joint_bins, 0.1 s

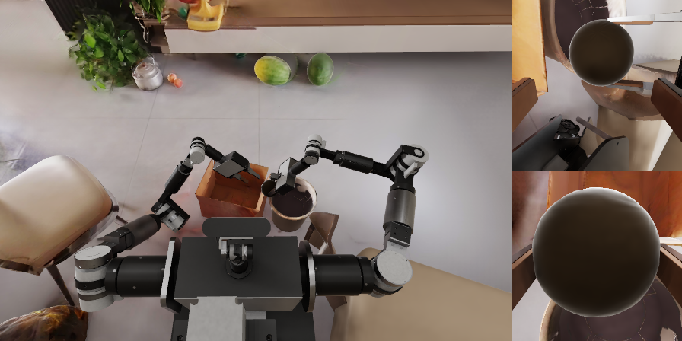R joints -3 67 6 -97 91 67 -4, 445 -125 374, 9 46 -88, 98 -22 -2, 69. L joints -133 -106 129 -95 -57 96 -60, 460 -31 419, -16 -74 -66, -13 -64 75, 74. Camera -200 -38 1491, 55 -1 -84, -1 -100 1

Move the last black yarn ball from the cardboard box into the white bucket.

135 137 122 144 135 153 122 174 123 135 132 127 119 121 125 255
